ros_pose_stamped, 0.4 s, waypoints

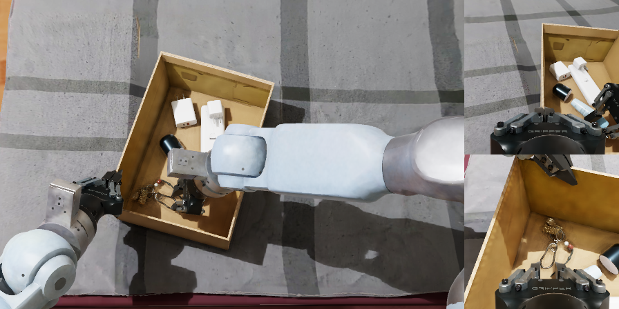R 438 146 17, 2 41 -91, 100 -3 0, 22. L 468 234 107, 67 -23 -71, -29 -96 3, 2. Camera 115 40 1234, 32 0 -95, -1 -100 0
right_pose: {position: {x: 0.4376, y: 0.1460, z: 0.0166}, orientation: {x: -0.703, y: -0.679, z: -0.153, w: 0.147}}
right_gripper: {position: 0.0224}
left_pose: {position: {x: 0.4677, y: 0.2344, z: 0.1069}, orientation: {x: 0.914, y: -0.130, z: 0.377, w: 0.072}}
left_gripper: {position: 0.0025}

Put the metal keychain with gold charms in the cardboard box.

right_pose: {position: {x: 0.4380, y: 0.1474, z: 0.0153}, orientation: {x: -0.702, y: -0.679, z: -0.156, w: 0.149}}
right_gripper: {position: 0.0335}
left_pose: {position: {x: 0.4676, y: 0.2342, z: 0.1069}, orientation: {x: 0.914, y: -0.130, z: 0.377, w: 0.072}}
left_gripper: {position: 0.0000}
